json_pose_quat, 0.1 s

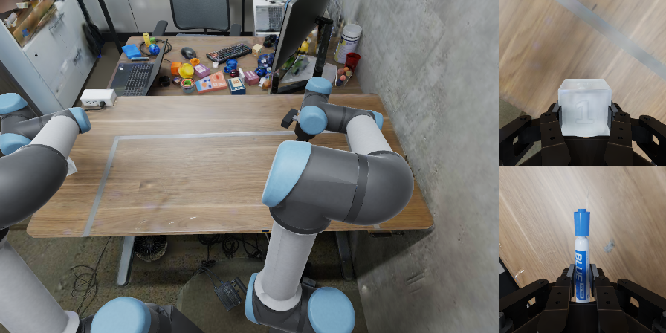R 535 -255 134, -19 11 -97, 84 -50 -22, 16. L 548 613 117, -1 -1 -100, -84 -54 1, 44. Camera -96 -37 985, 57 -4 -82, -4 -100 2
{"right": {"position": [0.535, -0.255, 0.134], "rotation": [0.097, -0.864, -0.492, 0.056], "gripper": 0.016}, "left": {"position": [0.548, 0.613, 0.117], "rotation": [0.004, 0.877, -0.481, -0.002], "gripper": 0.044}}

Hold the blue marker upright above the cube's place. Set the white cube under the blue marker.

{"right": {"position": [0.537, -0.253, 0.141], "rotation": [0.098, -0.862, -0.494, 0.054], "gripper": 0.000}, "left": {"position": [0.548, 0.610, 0.121], "rotation": [0.003, 0.877, -0.480, -0.001], "gripper": 0.005}}
